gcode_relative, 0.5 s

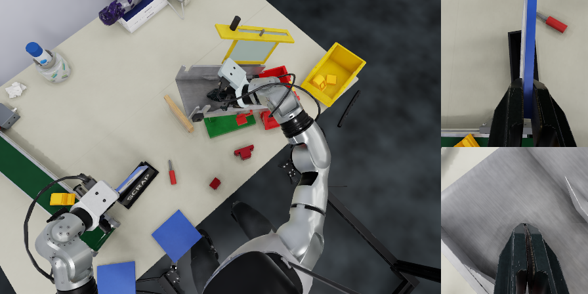R 403 -202 177, 68 54 -50, 49 -84 -24, 0. L 335 130 177, 28 -53 -80, -96 -16 -23, 6. Camera 136 -33 823, 21 -16 -96, -60 -80 0

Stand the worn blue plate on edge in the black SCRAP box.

T2 G91 G1 X7.1 Y1.4 Z-11.5 A3.2 B5.5 C4.9 S0.0
